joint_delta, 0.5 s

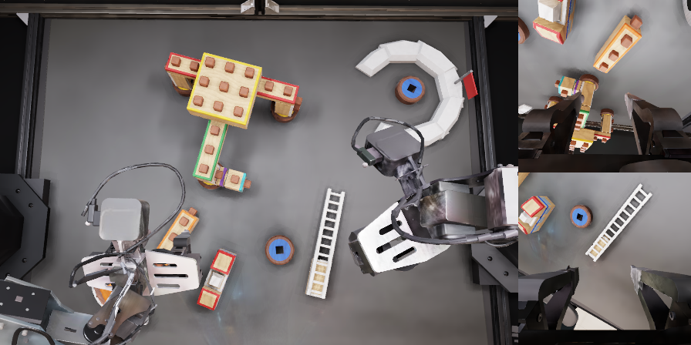R joints -3 -15 27 7 65 61, -17 -151 196, -12 25 -96, 38 -88 -28, 55. L joints -20 2 28 33 70 -127, -7 140 121, 52 -10 -85, 0 99 -12, 53. Camera 3 0 712, 14 0 -99, 0 -100 0

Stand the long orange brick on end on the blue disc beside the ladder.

R501467508489514444501 L331522639668424477501
